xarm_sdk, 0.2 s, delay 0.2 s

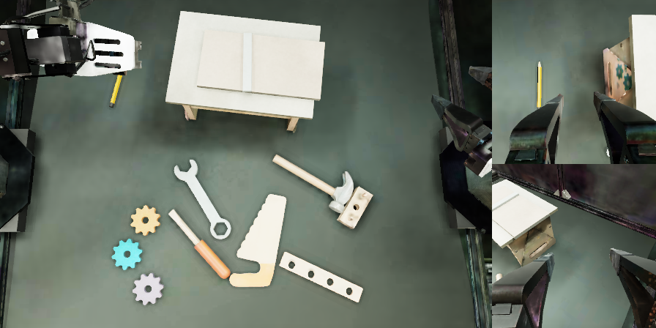R 89 -299 231, 76 54 -35, 58 -81 2, 60. L 178 183 156, 45 -20 -87, -15 -98 14, 33. Camera -113 -10 711, 20 -1 -98, -1 -100 1
right.set_servo_cartesian([89.1, -299.2, 231.2, 176.2, -69.3, 39.3])
right.set_gripper_position(842)
left.set_servo_cartesian([177.5, 182.7, 156.2, 170.9, -28.3, -4.6])
left.set_gripper_position(456)

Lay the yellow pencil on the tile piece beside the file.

right.set_servo_cartesian([89.4, -299.3, 231.1, 176.4, -69.2, 39.0])
right.set_gripper_position(847)
left.set_servo_cartesian([187.7, 218.5, 111.8, 173.0, -28.9, -6.8])
left.set_gripper_position(471)
